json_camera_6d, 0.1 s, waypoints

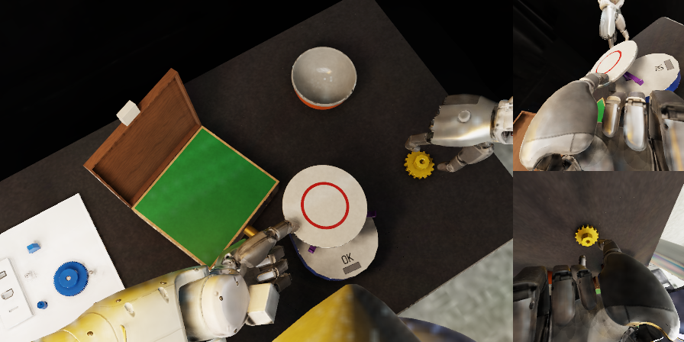R 322 -29 949, -7 37 93, 77 61 -18, 43, tips -47 -68 197, -43 -120 200, -22 -78 99, -2 -81 93, 16 -87 81. L 61 84 811, 84 -51 18, 0 33 94, 4, tips -38 88 185, -37 104 190, -20 79 100, 0 81 94, 18 85 83. Camera 955, 0 -30 -95
{"right": {"position": [0.322, -0.029, 0.949], "rotation": [0.636, -0.701, 0.323, 0.769, 0.612, -0.185], "gripper": 0.043, "thumb": [-0.047, -0.068, 0.197], "index": [-0.043, -0.120, 0.200], "middle": [-0.022, -0.078, 0.099], "ring": [-0.002, -0.081, 0.093], "little": [0.016, -0.087, 0.081]}, "left": {"position": [0.061, 0.084, 0.811], "rotation": [0.536, 0.795, -0.283, 0.004, 0.334, 0.943], "gripper": 0.004, "thumb": [-0.038, 0.088, 0.185], "index": [-0.037, 0.104, 0.190], "middle": [-0.020, 0.079, 0.100], "ring": [0.000, 0.081, 0.094], "little": [0.018, 0.085, 0.083]}}

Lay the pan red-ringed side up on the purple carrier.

{"right": {"position": [0.321, -0.029, 0.950], "rotation": [0.635, -0.703, 0.320, 0.769, 0.612, -0.183], "gripper": 0.045, "thumb": [-0.047, -0.068, 0.197], "index": [-0.043, -0.120, 0.200], "middle": [-0.022, -0.078, 0.099], "ring": [-0.002, -0.081, 0.093], "little": [0.016, -0.087, 0.081]}, "left": {"position": [0.063, 0.084, 0.814], "rotation": [0.530, 0.801, -0.277, 0.001, 0.326, 0.945], "gripper": 0.000, "thumb": [-0.038, 0.087, 0.185], "index": [-0.037, 0.105, 0.190], "middle": [-0.020, 0.079, 0.100], "ring": [0.000, 0.081, 0.094], "little": [0.018, 0.085, 0.083]}}
